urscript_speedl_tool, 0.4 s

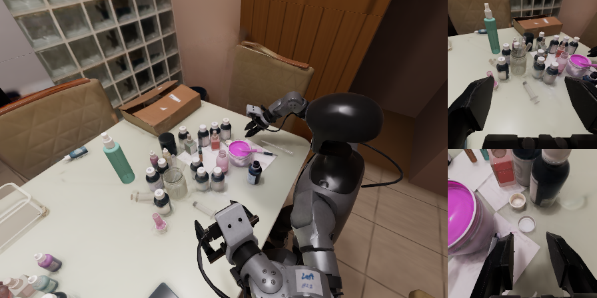R 98 594 675, -69 72 -1, 2 3 100, 36. L -16 417 213, -50 28 82, 85 -5 53, 80. Camera 654, 0 72 70, 100 0 0

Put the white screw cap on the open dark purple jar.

speedl(in_tool([0.027, -0.014, 0.048, -0.01, -0.20, -0.03]), a=5) # right
rq_move(141) # right
speedl(in_tool([0.000, 0.000, 0.000, 0.00, 0.00, 0.00]), a=5) # left
rq_move(0) # left
